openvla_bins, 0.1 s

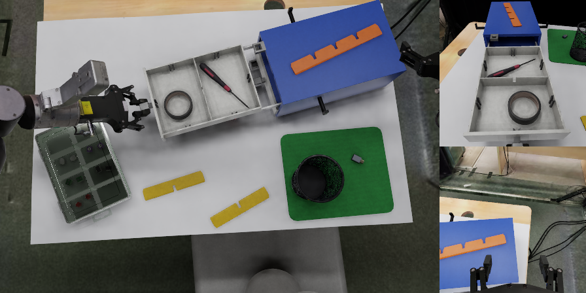R 359 -173 658, -16 -71 69, 98 -19 3, 69. L -157 -77 766, 74 -10 67, 28 95 -17, 16. Camera 816, 0 -17 -98

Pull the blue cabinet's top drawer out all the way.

128 128 128 128 128 128 255 128 128 128 128 128 128 102
